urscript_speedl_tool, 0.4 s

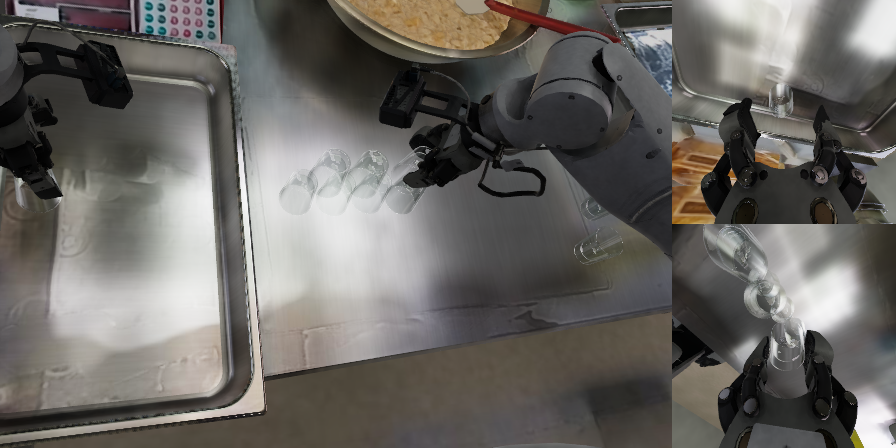R 275 586 368, -29 95 12, 39 1 92, 46. L -184 587 308, 11 99 5, 45 0 -89, 77. Camera 704, 24 88 41, 96 -26 0

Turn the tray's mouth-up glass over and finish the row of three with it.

speedl(in_tool([-0.002, 0.008, 0.020, 0.01, -0.10, 0.03]), a=5) # right
rq_move(171) # right
speedl(in_tool([-0.021, -0.015, 0.019, 0.06, -0.06, 0.02]), a=5) # left
rq_move(89) # left
